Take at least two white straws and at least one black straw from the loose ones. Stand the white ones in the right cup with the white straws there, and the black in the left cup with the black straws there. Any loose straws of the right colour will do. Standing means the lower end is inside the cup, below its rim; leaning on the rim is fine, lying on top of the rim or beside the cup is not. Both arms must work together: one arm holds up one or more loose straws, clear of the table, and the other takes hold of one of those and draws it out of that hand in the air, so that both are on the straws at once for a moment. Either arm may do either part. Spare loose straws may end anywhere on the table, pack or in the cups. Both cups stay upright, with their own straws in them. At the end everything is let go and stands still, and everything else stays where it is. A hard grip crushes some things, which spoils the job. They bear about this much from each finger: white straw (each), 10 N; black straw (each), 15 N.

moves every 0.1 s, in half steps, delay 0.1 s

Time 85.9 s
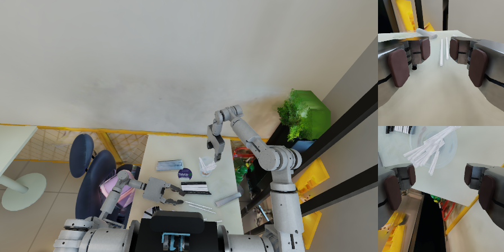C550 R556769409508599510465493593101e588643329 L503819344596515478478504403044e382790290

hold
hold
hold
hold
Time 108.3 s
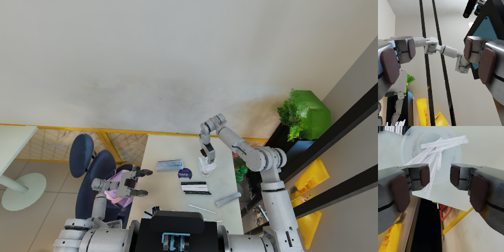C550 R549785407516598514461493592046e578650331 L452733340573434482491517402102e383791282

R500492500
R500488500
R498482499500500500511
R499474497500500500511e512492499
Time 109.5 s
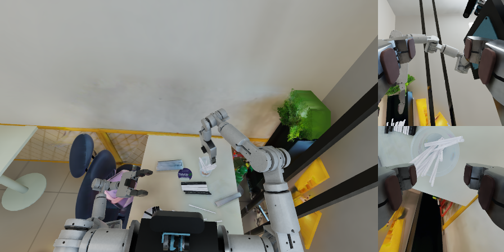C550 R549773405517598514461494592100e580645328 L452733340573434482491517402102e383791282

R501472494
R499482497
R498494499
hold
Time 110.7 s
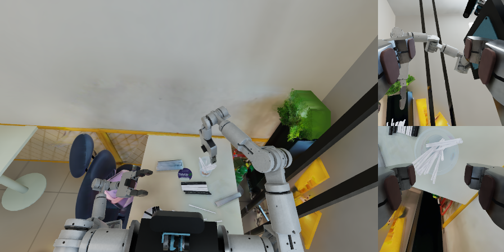C550 R548768404516598514460493592101e581643327 L452733340573434482491517402102e383791282

hold
hold
hold
hold
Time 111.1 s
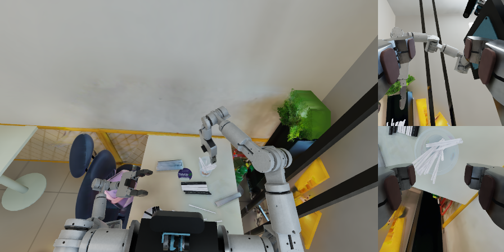C550 R548768404516598514460493592101e581643327 L452733340573434482491517402102e383791282

hold
hold
hold
hold
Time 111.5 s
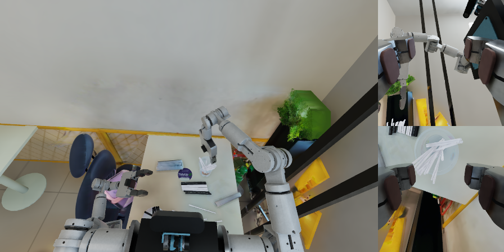C550 R548768404516598514460493592101e581643327 L452733340573434482491517402102e383791282

hold
hold
hold
hold
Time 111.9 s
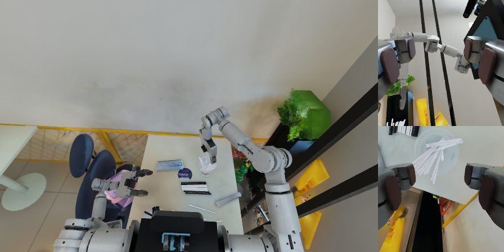C550 R548768404516598514460493592101e581643327 L452733340573434482491517402102e383791282

done
